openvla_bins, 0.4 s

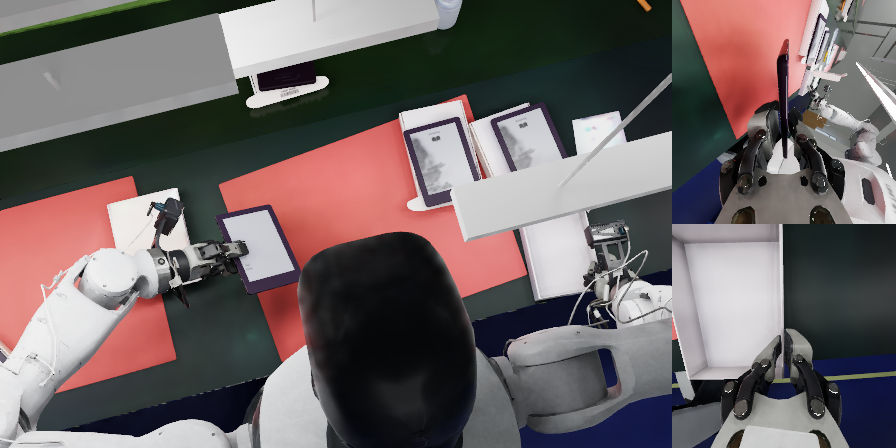R 492 79 1584, -9 -33 94, 99 -16 4, 3. L -167 48 1458, 79 -19 59, 44 -49 -75, 9. Camera 1586, 0 -21 -98

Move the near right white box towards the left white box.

126 124 80 128 128 128 0 128 128 128 128 128 128 0
